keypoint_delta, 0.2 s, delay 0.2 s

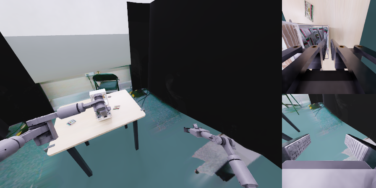R 428 737 563, 0 66 75, 100 -1 1, 81. L -314 589 595, -20 88 44, 38 48 -79, 11. Base. Camera 705, -1 54 84, 100 1 0

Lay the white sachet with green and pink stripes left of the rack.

R500500500500500500500500500 L506512512503502496499497503 B500500500
